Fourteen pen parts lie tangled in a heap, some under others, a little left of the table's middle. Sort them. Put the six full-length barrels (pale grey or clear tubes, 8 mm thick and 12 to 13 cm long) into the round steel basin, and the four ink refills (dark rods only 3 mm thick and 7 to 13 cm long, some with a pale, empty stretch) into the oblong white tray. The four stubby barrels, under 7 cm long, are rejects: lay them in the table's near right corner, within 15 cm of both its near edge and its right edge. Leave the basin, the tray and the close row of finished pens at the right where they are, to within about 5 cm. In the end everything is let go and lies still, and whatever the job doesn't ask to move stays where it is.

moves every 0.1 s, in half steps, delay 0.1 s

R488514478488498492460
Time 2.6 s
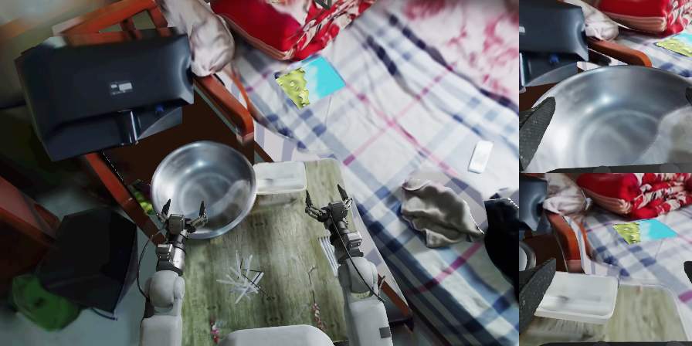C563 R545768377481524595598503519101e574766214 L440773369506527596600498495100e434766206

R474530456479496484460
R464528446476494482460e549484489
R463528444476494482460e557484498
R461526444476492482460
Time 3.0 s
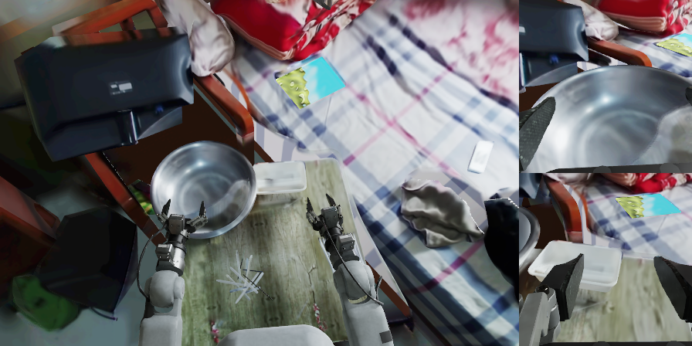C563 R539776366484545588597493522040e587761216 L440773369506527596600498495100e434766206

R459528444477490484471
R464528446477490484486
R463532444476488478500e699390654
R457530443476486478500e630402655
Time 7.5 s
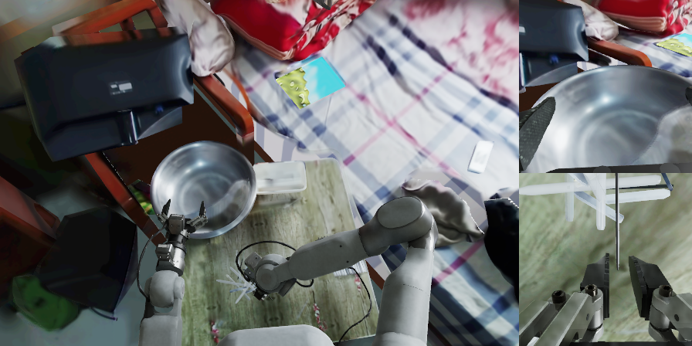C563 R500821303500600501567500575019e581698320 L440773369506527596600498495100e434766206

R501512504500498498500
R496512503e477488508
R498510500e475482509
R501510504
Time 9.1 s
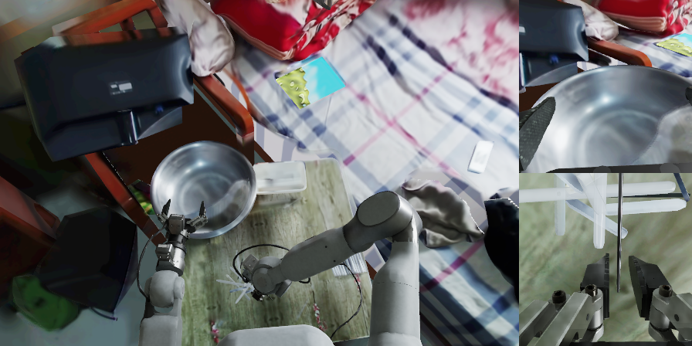C563 R499829304501600501566499576019e573697322 L440773369506527596600498495100e434766206

R500512498
R500514498
R500514500
R500514500
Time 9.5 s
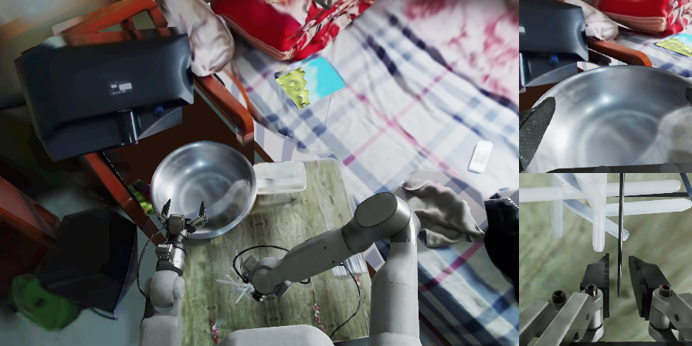C563 R499831304501600501565499576019e572698322 L440773369506527596600498495100e434766206

R500500500
hold
R500500500
hold
R502504500500500500480
R502508500500500500481
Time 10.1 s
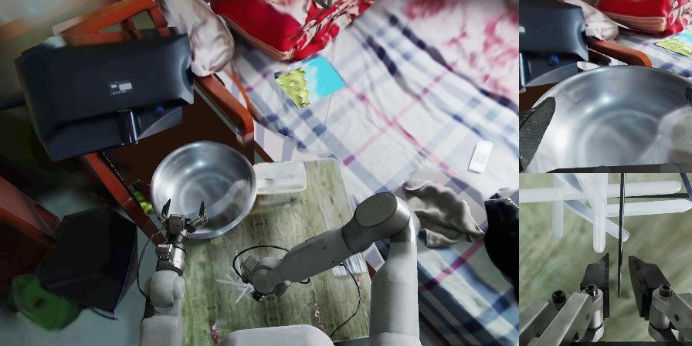C563 R499831304500600501565499576006e572698322 L440773369506527596600498495100e434766206

R502506500500500500489
R500504500
R500484500
R502462500
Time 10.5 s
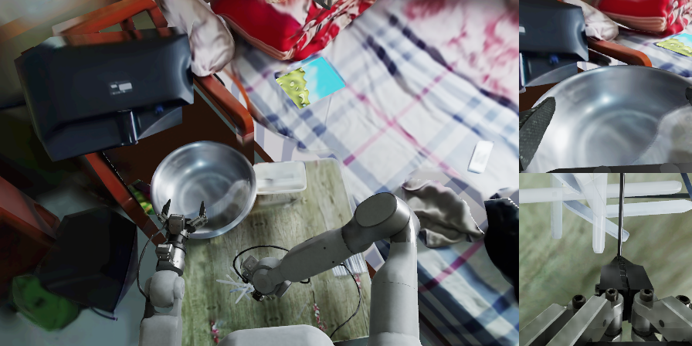C563 R500831304501600501566499575001e573696322 L440773369506527596600498495100e434766206

R498434500
R496422501
R494416501
R496418501
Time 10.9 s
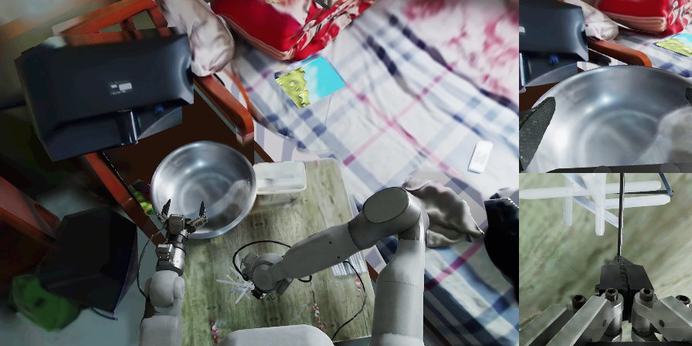C563 R500815304501600500566499575002e576688323 L440773369506527596600498495100e434766206

R496448501
R496482501
hold
hold
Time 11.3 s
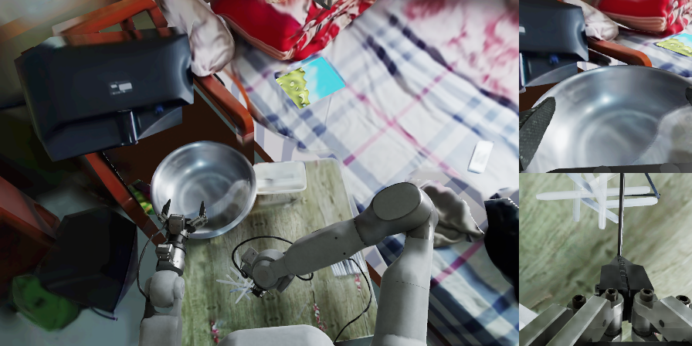C563 R499811304500600501566499575002e578683322 L440773369506527596600498495100e434766206

hold
R511494524502492500499
R520488551504488499499
R526488573506490499499
R526492573506488499499e499444496
R524494573506488499499e489440498
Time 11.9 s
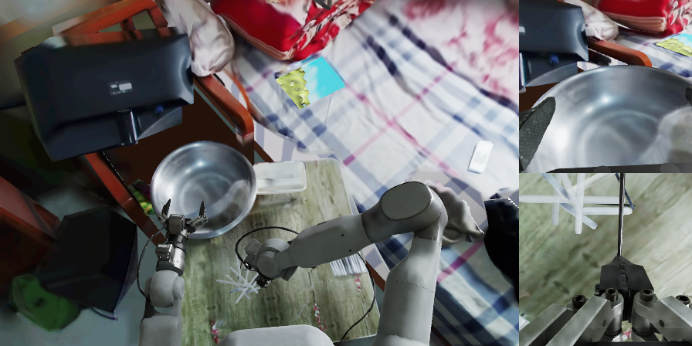C563 R503809314500600503558498581002e580679321 L440773369506527596600498495100e434766206

R527494578508488499499
R524498577506488499499
R524500575506490499499e487462498
R520500578506490499499e474456501
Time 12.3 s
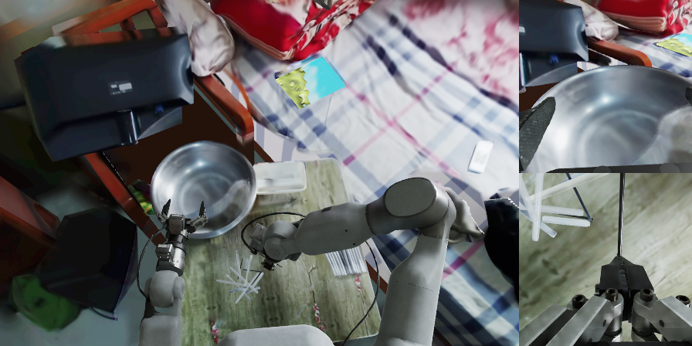C563 R507808329499600507549495587002e579671321 L440773369506527596600498495100e434766206

R523498581508488497499
R523500579508488497499
R520502576506488499499e472474501
R520502576506488499499e462468501
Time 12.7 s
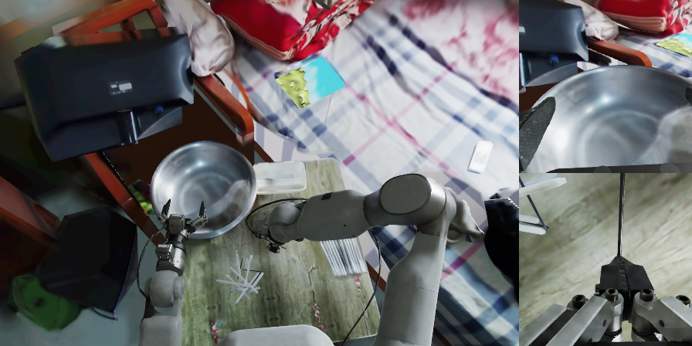C563 R510809341499600509541492591002e576666321 L440773369506527596600498495100e434766206

R524500583508488497499
R523500579508488497499
R518502578508488499499e468488502
R518502576506488499499e464488503
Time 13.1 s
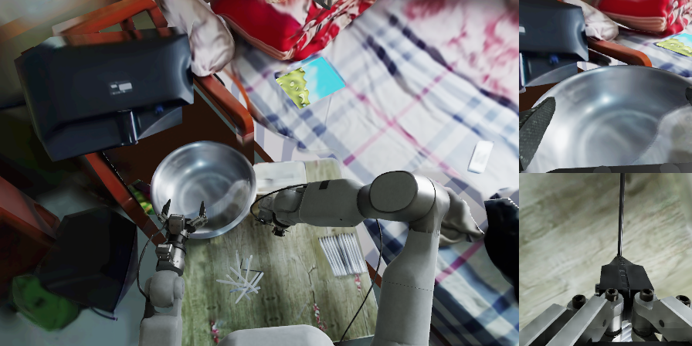C563 R513809355498599513532488594002e570663321 L440773369506527596600498495100e434766206

R523500579508488497499
R523500581508490497499
R520502576506488497499
R520504574506488497499
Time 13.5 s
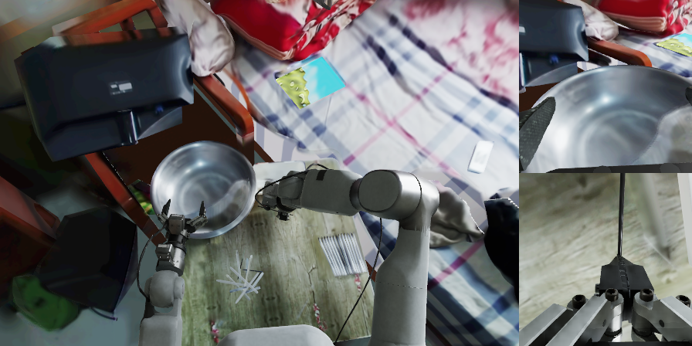C563 R517809372499598517522483596002e565664322 L440773369506527596600498495100e434766206

R518504576506488497499
R518508574506488497499
R518510576508488497499e501538508
R518514574506488497499e505548507
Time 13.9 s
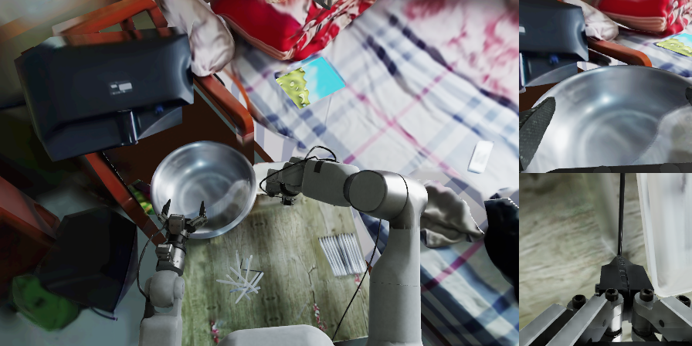C563 R520811384499598521513480597002e562668323 L440773369506527596600498495100e434766206

R511516571504490499499
R509524572506490499499
R510532567508488497499
R511546557505488495499e491576504
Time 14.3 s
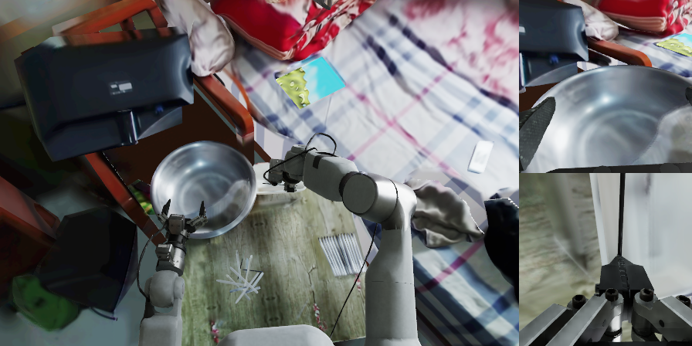C563 R522817398499597524502476597002e560680325 L440773369506527596600498495100e434766206

R507552550506488497499e494586501
R498558533504494501499
R500558522504494499499
R498538511
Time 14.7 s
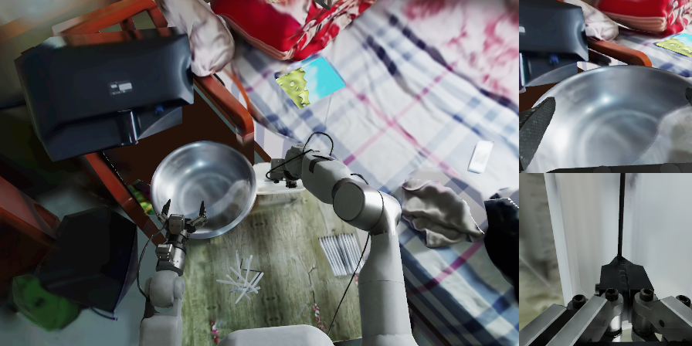C563 R522826404497596527497473596002e558691325 L440773369506527596600498495100e434766206

R505520503e508530497
R505504503500500498518e512516498
R498502500498502502518
R498500502500500500514
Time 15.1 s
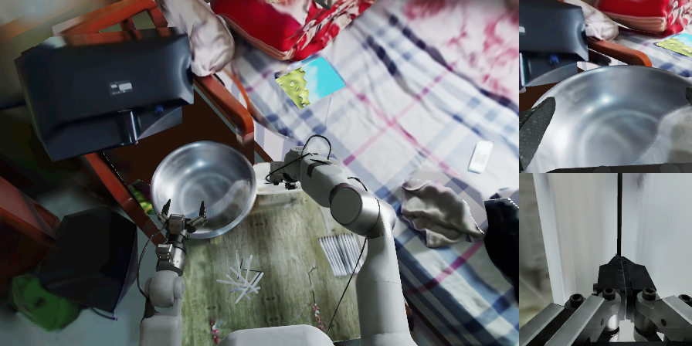C563 R522829404498596526496473596014e558696324 L440773369506527596600498495100e434766206

R500500500500500500505
hold
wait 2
R500482498
R500462498
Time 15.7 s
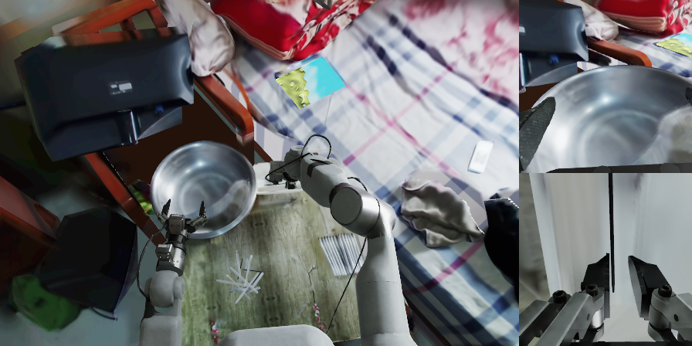C563 R523828404498597526496474596019e559694324 L440773369506527596600498495100e434766206

R495436495
R490424488
R481424475e548440497
R478426468e550446493
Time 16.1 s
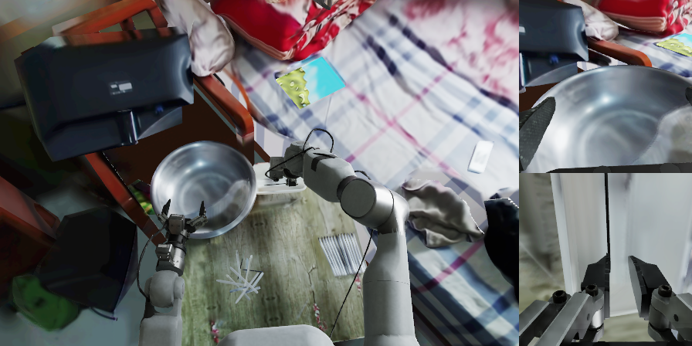C563 R523815402500596527496473596019e563685325 L440773369506527596600498495100e434766206

R477458476
R486484490
hold
hold
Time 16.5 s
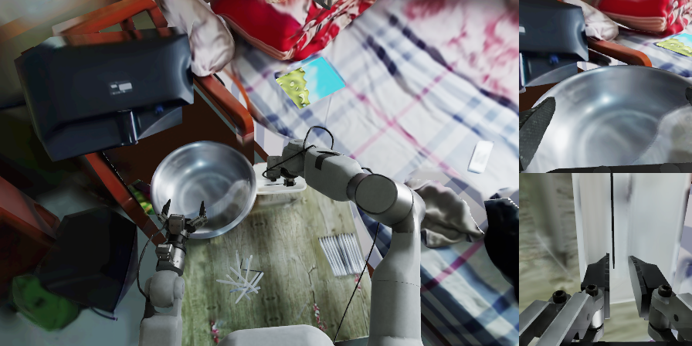C563 R520810399498597526496474596019e568680324 L440773369506527596600498495100e434766206

R501498504
R501498504
R501498504
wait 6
R489502474498498500500
R478504449496498503500
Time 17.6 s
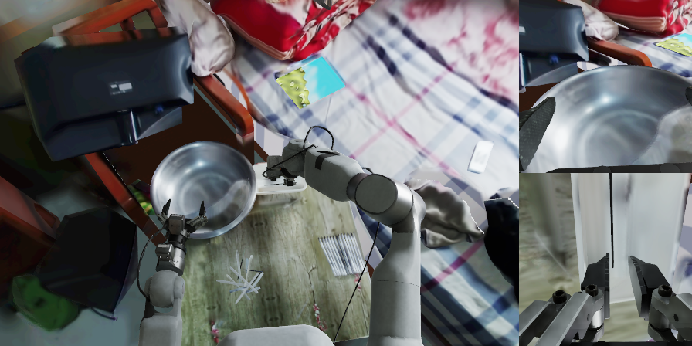C563 R519809398498596527496473596019e569679324 L440773369506527596600498495100e434766206

R469508431493498505500
R467506429491496506500
R467504431493496505500
R469504432493498505500
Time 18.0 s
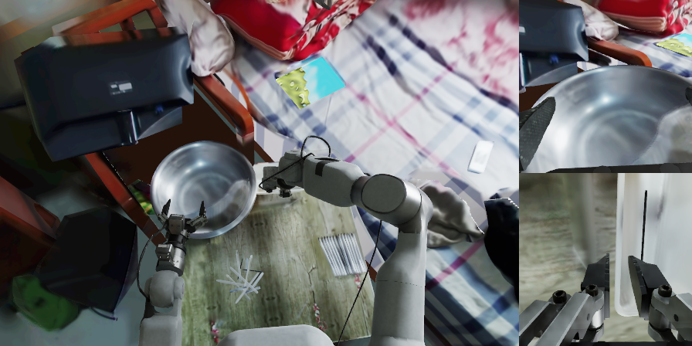C563 R514810386495597523495477597019e571677323 L440773369506527596600498495100e434766206

R469506431493498505500
R467506433493496505500
R467506431493496505500
R469504431493498505500
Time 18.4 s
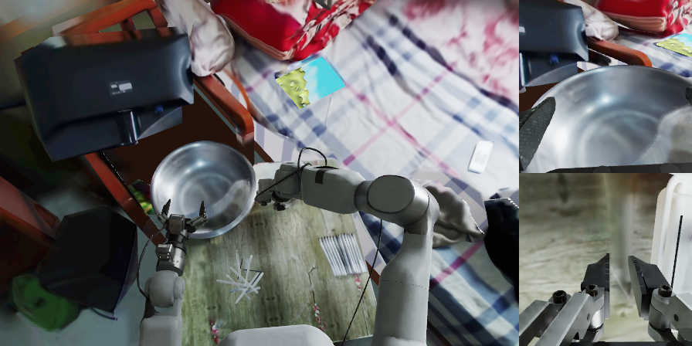C563 R508812373491598518494481598019e574677323 L440773369506527596600498495100e434766206

R469504431493496505500
R469504432493496505500
R469504432493498505500e494490501
R469506431493498505500e490488502
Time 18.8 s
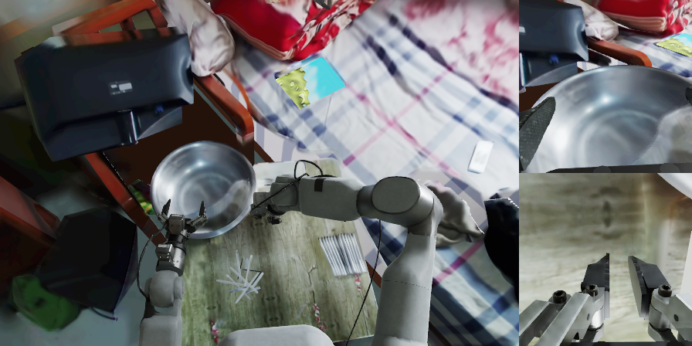C563 R502812360487598514493485599019e575676322 L440773369506527596600498495100e434766206

R471506430494494503500
R473506430492496503500
R471506430492496503500
R469506431493496505500
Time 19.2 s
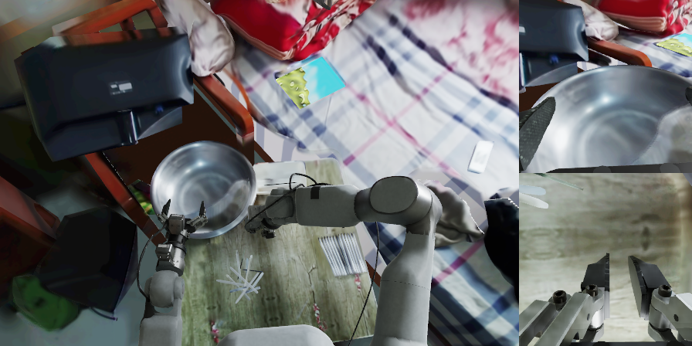C563 R496813346485598510490489599019e574675323 L440773369506527596600498495100e434766206

R468506427493498505500e486494503
R470506428493498505500e480492504
R473506430494494503500
R475506431492496503500
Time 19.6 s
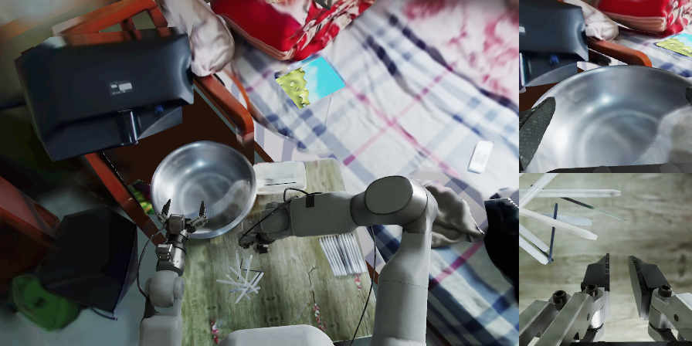C563 R491814335481598506489491599019e572676323 L440773369506527596600498495100e434766206

R470506426493496505500
R468506429493498505500
R470506426491496506500e478504504
R470506428493496505500e474502505
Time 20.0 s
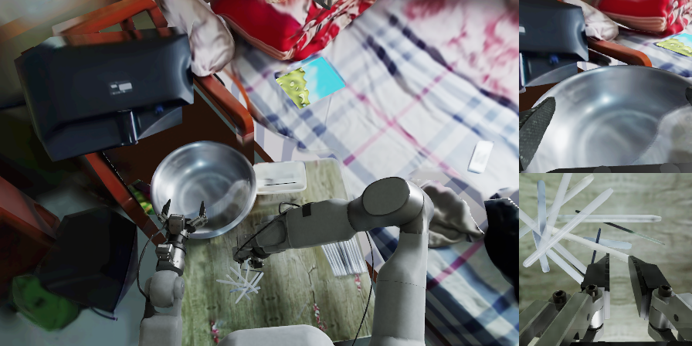C563 R484815321477597501487496599019e570678324 L440773369506527596600498495100e434766206

R478506437494496503500
R479504443494498503500
R481502453494498503500
R488502468
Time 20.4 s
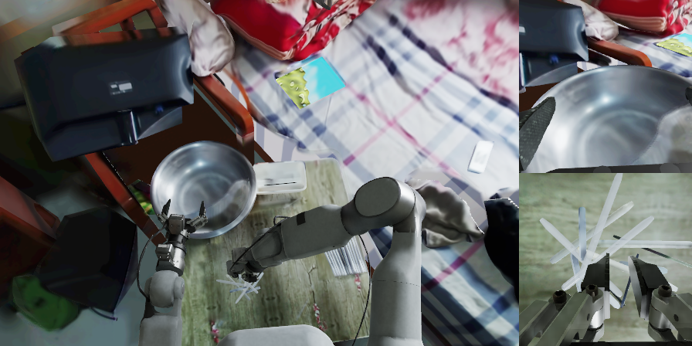C563 R481816312475597498486498599019e567679324 L440773369506527596600498495100e434766206

R489502476
R489502474e482496501
R489500472e482494501
R494500479
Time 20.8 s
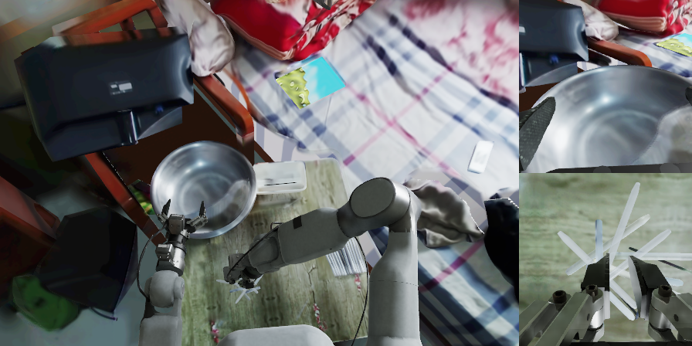C563 R479816308475597497485499599019e565679324 L440773369506527596600498495100e434766206

R495502483498500500500
R494502481
R492500479
R492500479
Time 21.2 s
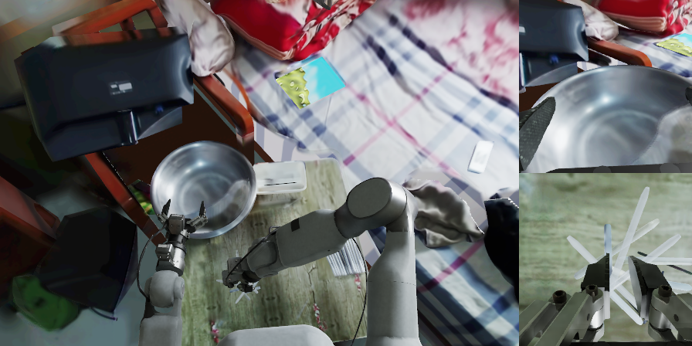C563 R478816306475597497486499599019e564680325 L440773369506527596600498495100e434766206

R495500485
R498500490
R499500494
R499500494
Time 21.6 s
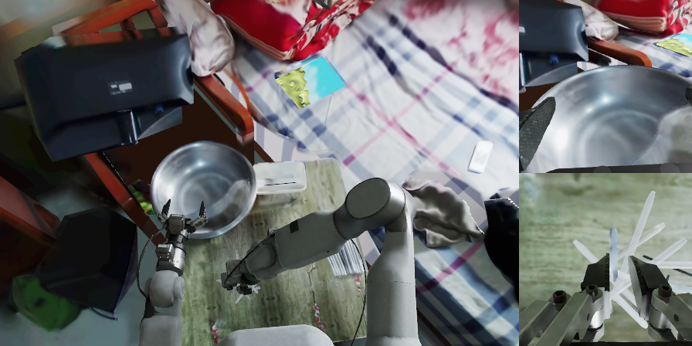C563 R478816304475597497485499599019e564680325 L440773369506527596600498495100e434766206

R499500494
R499500494
hold
hold
hold
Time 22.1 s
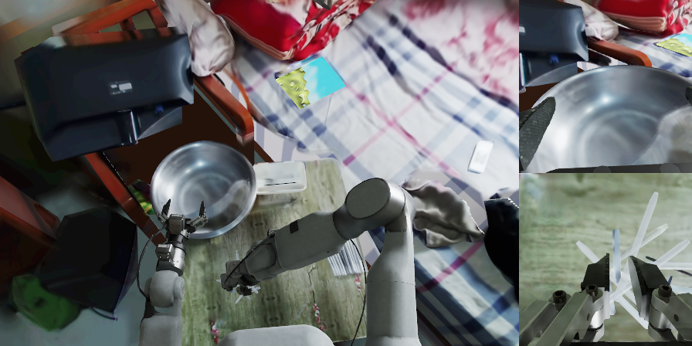C563 R477817304474597497485499599019e562682325 L440773369506527596600498495100e434766206

hold
R489522498500496502500
R479544496
R481558497498496500500
R486560501500496498500
R495546505
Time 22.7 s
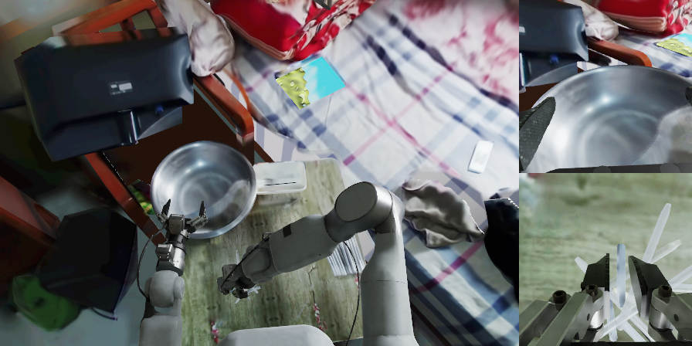C563 R473827302475597495482500598019e559688325 L440773369506527596600498495100e434766206

R498530502e504536497
R501518506e514528497
R498512502
R499506504500500502481
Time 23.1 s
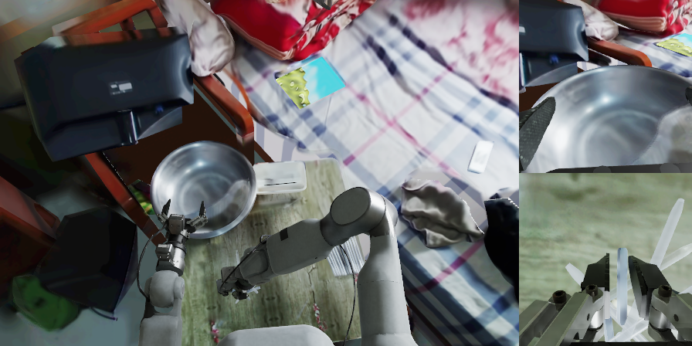C563 R473830302475597495482500598015e558693325 L440773369506527596600498495100e434766206

R499502504500500500481
R503502504500500500489
R503502504500500500494
R503502504500500500494
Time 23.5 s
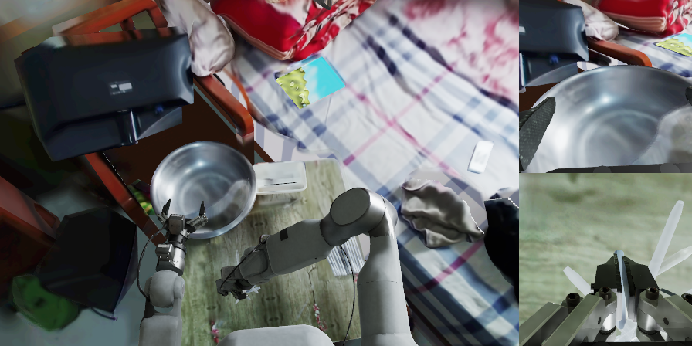C563 R473830303474597495482500598007e558693325 L440773369506527596600498495100e434766206

R503502504500500500494
R503482504
R502464502
R498438500
R494422499
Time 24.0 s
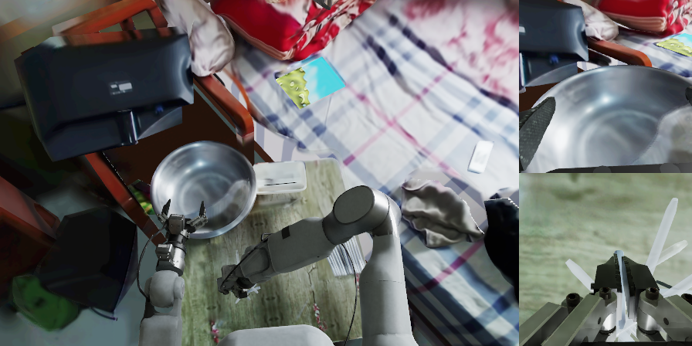C563 R474825303475597495482500598007e560688325 L440773369506527596600498495100e434766206

R494414499
R496414499
R496448499
R496480499
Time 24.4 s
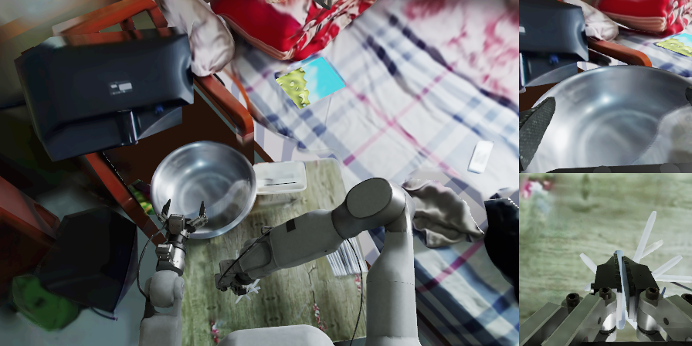C563 R473810304474597496482500598007e564680325 L440773369506527596600498495100e434766206

R499498496
hold
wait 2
R527498501500504500494
R555498502500508500494
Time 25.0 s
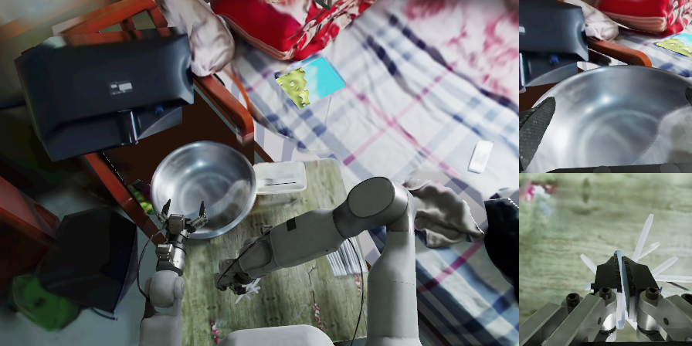C563 R474810303474596496483500598007e566678324 L440773369506527596600498495100e434766206

R571502501500510498494
R570502495500510498494e537466489
R570500493500508500494e530462488
R576502492502508498494
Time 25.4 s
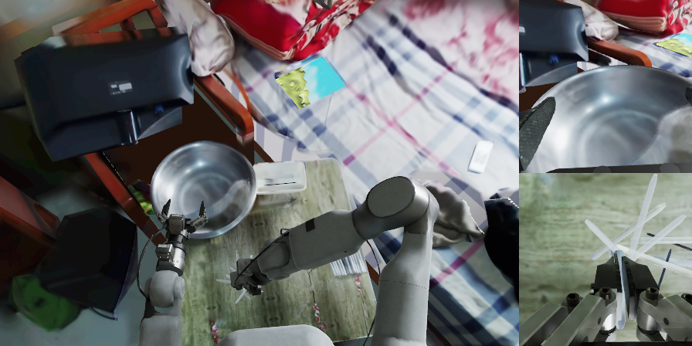C563 R488810303474597497490500599007e576675322 L440773369506527596600498495100e434766206

R573504489502510498494
R570502483500510500494
R570502483498510500494e538472483
R570502481500510500494e531470482
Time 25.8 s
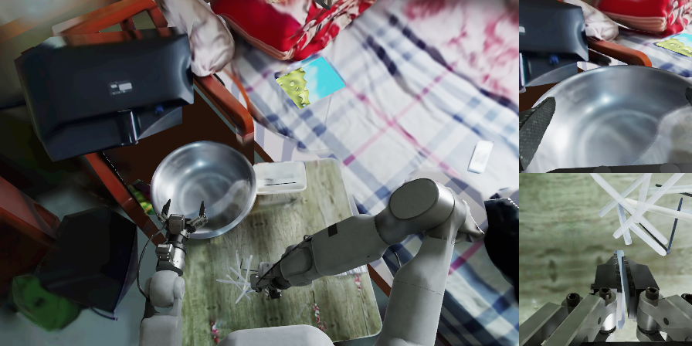C563 R502811301474597499497500600007e585671318 L440773369506527596600498495100e434766206

R572502483502508498494
R571502479500508498494
R568502481500510500494
R570502481498510500494
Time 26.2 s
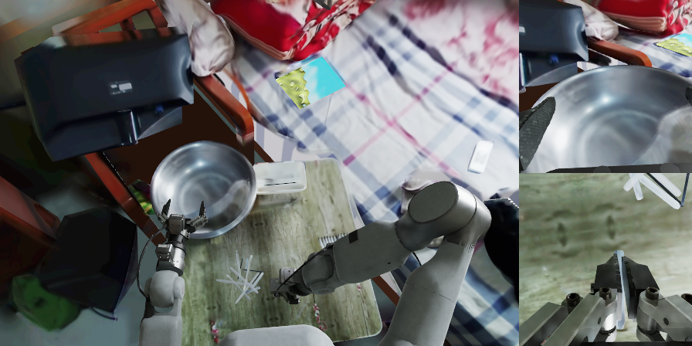C563 R516811298475597502504499600007e594667314 L440773369506527596600498495100e434766206

R569502479498510500494
R570502481500510500494
R570502481500510498494
R568502481500512498494
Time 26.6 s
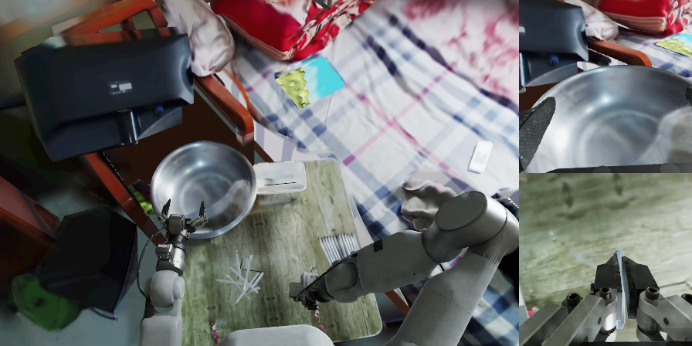C563 R532812294475597503512500599007e607665305 L440773369506527596600498495100e434766206

R566502482500510500494e560496448
R567504479500510500494e561496444
R569506479500512500494
R567506479500512500494
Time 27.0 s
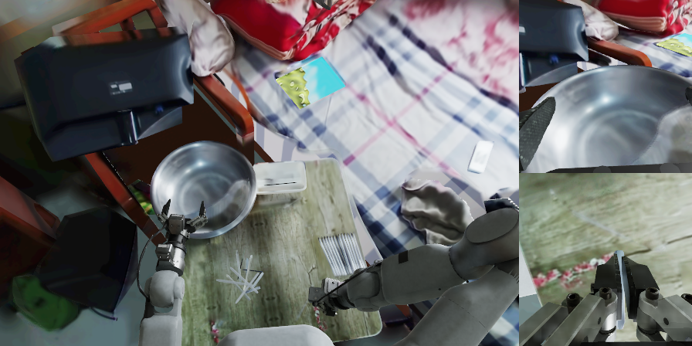C563 R543812291475597505518499598007e616664296 L440773369506527596600498495100e434766206

R567510477498510500494
R567512477498510500494
R567522477500512500494e546510441
R562528474502512500494e548520438
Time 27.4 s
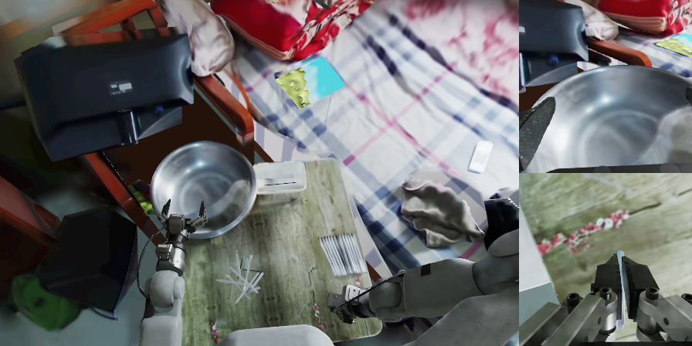C563 R556815287475597507525500597007e624664287 L440773369506527596600498495100e434766206

R553538470500512500494
R546546473500510498494
R535556479500508498494
R520558486500506500494e524560475
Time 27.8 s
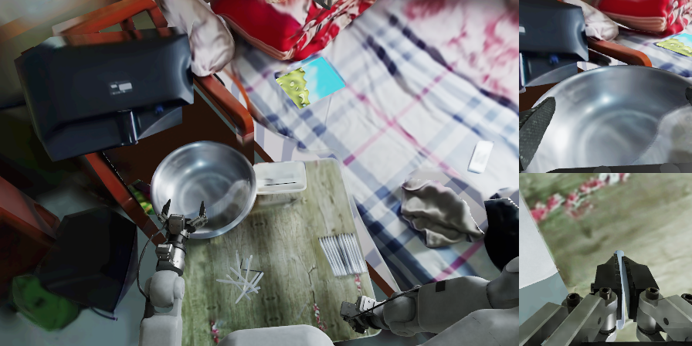C563 R564823282475597508532500595007e630670280 L440773369506527596600498495100e434766206

R509538496e520544474
R506520499
R501508504500500500514
R502504502500500500513
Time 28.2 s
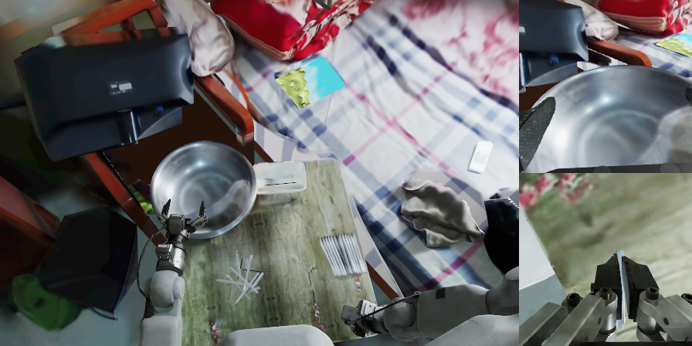C563 R565829281475597509533500594008e632676277 L440773369506527596600498495100e434766206

R502500502500500500511
hold
hold
hold
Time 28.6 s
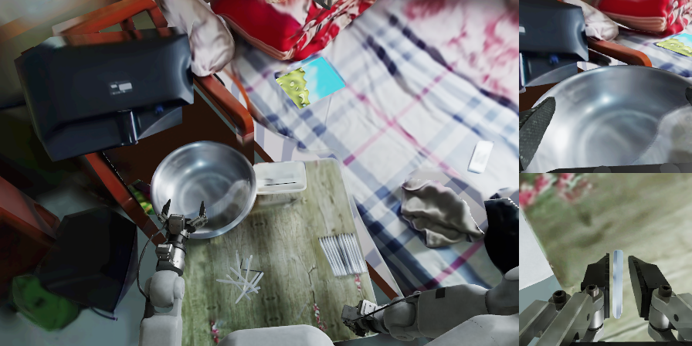C563 R565829281475597509533500594019e633674276 L440773369506527596600498495100e434766206

hold
R500472500
R500444500
R494416501e502420465
R491406504497500494500e431382566
R491440506497500494500
